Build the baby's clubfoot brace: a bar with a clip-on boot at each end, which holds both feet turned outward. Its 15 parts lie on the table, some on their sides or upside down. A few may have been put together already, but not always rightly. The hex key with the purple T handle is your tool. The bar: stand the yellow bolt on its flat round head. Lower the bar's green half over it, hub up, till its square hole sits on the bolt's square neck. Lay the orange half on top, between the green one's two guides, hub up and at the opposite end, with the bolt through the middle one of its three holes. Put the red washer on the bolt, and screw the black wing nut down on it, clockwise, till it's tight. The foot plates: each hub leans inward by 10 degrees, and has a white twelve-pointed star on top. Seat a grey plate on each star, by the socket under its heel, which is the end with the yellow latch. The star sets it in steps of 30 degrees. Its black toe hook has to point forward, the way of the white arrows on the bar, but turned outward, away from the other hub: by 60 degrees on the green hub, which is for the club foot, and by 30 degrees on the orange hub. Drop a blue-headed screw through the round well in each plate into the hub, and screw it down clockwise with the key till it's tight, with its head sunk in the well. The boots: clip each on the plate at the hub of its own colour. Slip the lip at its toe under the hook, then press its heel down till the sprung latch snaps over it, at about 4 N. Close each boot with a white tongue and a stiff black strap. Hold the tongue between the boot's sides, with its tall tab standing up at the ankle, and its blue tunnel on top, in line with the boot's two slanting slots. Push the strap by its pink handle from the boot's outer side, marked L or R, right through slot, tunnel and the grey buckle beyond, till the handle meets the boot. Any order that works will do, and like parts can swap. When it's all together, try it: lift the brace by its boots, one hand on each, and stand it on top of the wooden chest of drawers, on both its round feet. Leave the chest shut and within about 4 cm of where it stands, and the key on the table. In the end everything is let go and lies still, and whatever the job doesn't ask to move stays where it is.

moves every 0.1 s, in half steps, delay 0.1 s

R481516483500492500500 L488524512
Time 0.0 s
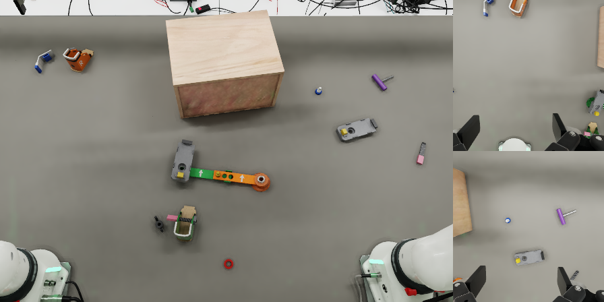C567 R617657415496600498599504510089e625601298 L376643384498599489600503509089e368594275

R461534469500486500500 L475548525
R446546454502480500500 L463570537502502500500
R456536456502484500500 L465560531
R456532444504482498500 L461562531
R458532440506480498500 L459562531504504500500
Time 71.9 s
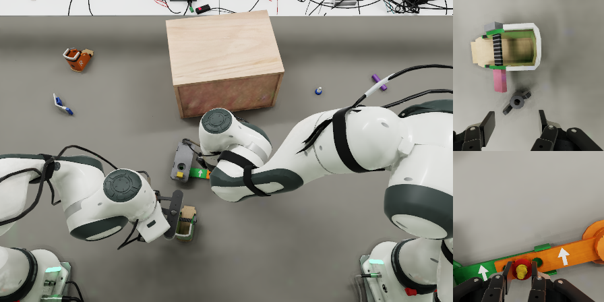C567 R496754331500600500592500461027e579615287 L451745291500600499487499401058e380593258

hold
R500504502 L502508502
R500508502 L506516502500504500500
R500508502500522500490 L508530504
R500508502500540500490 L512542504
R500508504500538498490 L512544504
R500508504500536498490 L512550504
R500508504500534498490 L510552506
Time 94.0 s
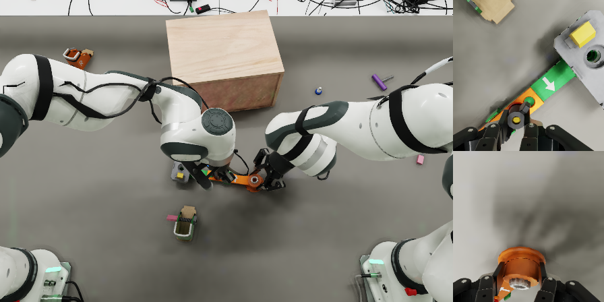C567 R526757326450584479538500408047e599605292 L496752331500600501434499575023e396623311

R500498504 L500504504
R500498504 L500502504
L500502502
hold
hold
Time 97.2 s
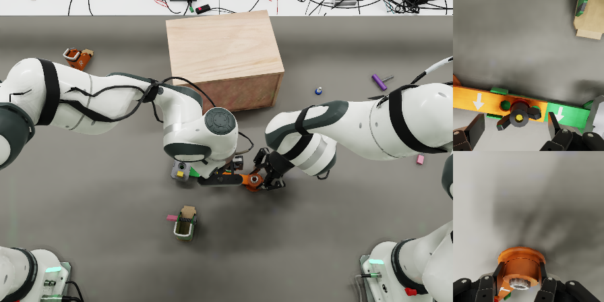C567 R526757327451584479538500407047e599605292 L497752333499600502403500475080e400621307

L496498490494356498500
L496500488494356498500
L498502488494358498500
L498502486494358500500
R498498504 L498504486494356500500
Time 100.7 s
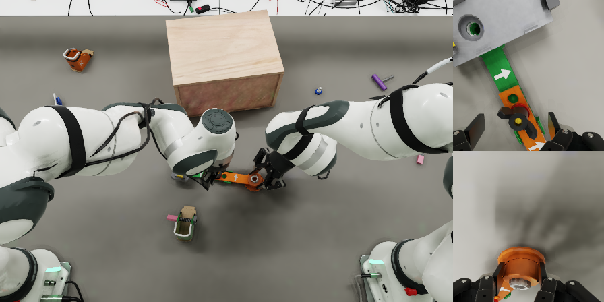C567 R526756327450584480538500407047e599605292 L496752332500600500553500585080e414614283

L504498502
hold
hold
hold
hold
L500500500500500500460
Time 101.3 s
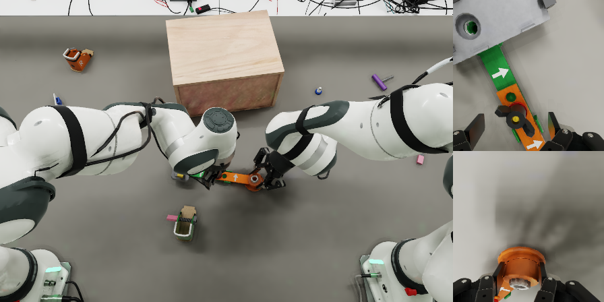C567 R526756327450584480538500407047e599605292 L496752332500600500553500585080e415614283

L500500500500500500460
L500500500500500500460
L500500500500500500460
L500500500500500500460
L500500500500500500460
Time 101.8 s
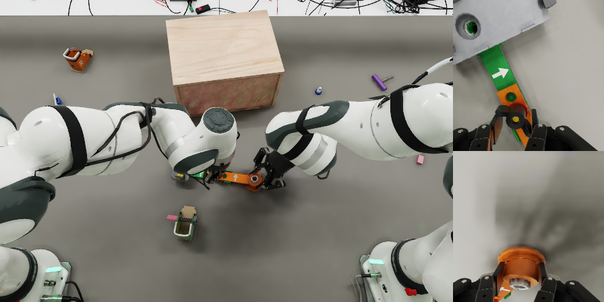C567 R526756327450584480538500407047e599605292 L496752332500600500553500585028e415614283

L500500500500500500472
L498500500500500500477
L498500500500500500477
L498500500500500500477
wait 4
L498502500
L498504500
L498504500500542500490
L498504500500584500490
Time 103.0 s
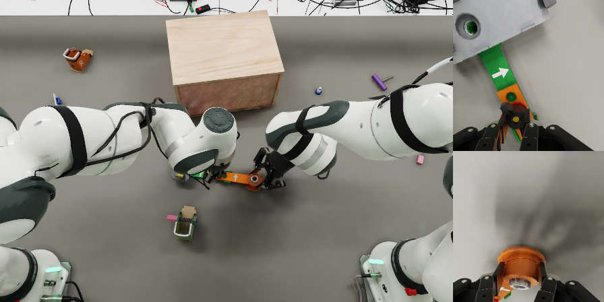C567 R526756327450584480538500407047e599605292 L496752332500600500557500582024e414614284

L498504500500614500490
L498504502502628500490
L498504502504634500490
L498504502506636500490
L498504502506612500490
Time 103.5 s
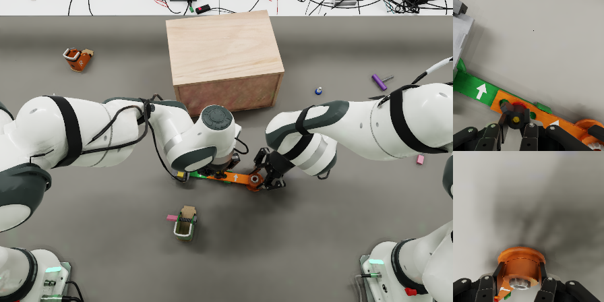C567 R526756327450584480538500407047e599605292 L496752332501600498599499515024e412614288

L498504502506586500490
L498504502506568500490
L498504502506562502490
L498504502504558502490
L500504502504556502490
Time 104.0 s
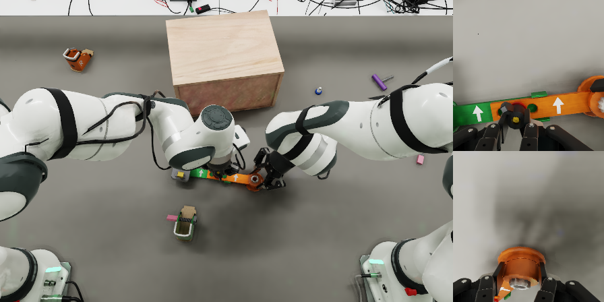C567 R526756327450584480538500407047e599605292 L496752332501600498595498468024e410615291

L500504502504540500490
L500502502504524502490
L500502502504514502490
L500502502506508502490
L500502502506506502490
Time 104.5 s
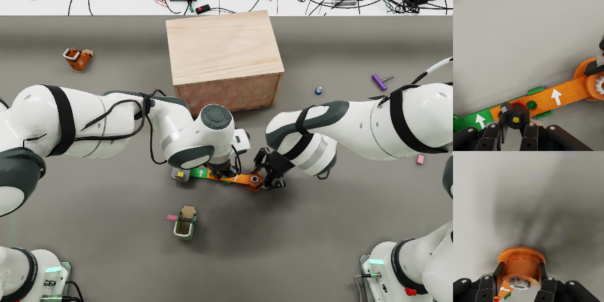C567 R526756327450584480538500407047e599605292 L496752332501600497589498454024e409615292

L500502502506506502490
hold
hold
hold
hold
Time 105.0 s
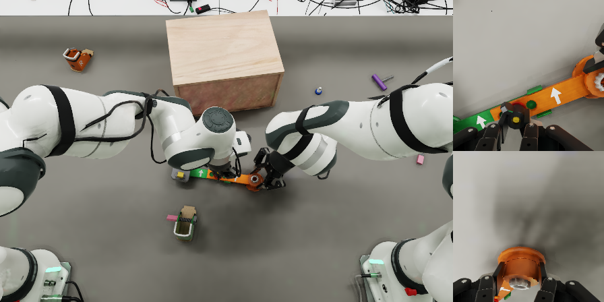C567 R526756327450584480538500407047e599605292 L496752332500600499587500451024e409615292

hold
hold
hold
hold
L500504500
